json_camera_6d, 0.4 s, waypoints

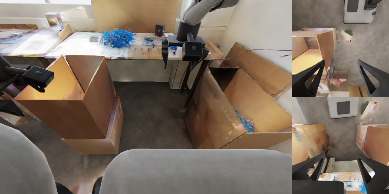R 116 -109 390, -2 70 72, -100 -7 4, 89. L -342 11 326, -3 67 74, 1 74 -67, 89. Base. Camera 412, 2 -69 -72
{"right": {"position": [0.116, -0.109, 0.390], "rotation": [-0.075, 0.714, -0.696, -0.997, -0.069, 0.036], "gripper": 0.089}, "left": {"position": [-0.342, 0.011, 0.326], "rotation": [1.000, 0.011, 0.027, 0.011, 0.743, -0.669], "gripper": 0.089}, "base": [0.000, 0.000, 0.000]}

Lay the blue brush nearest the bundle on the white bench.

{"right": {"position": [0.116, -0.109, 0.390], "rotation": [-0.071, 0.714, -0.697, -0.997, -0.072, 0.027], "gripper": 0.089}, "left": {"position": [-0.342, 0.011, 0.327], "rotation": [1.000, 0.012, 0.029, 0.010, 0.742, -0.670], "gripper": 0.089}, "base": [0.020, -0.003, 0.007]}
